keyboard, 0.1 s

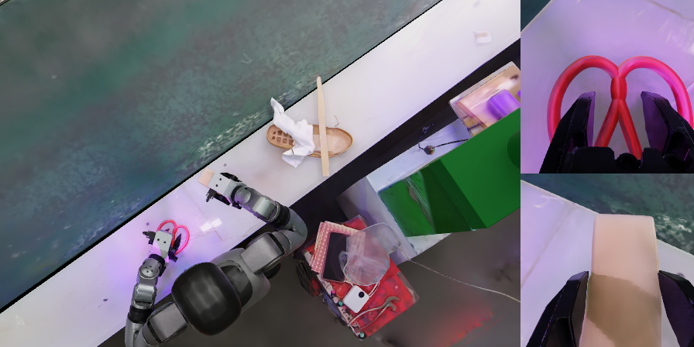R -127 1421 193, -60 71 36, 48 -3 88, 50. L -257 1457 47, 28 68 67, 92 0 -39, 33. Camera 1468, 0 99 15, 100 0 0

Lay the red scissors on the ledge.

R> x20 L> r2 w2 i1 x1
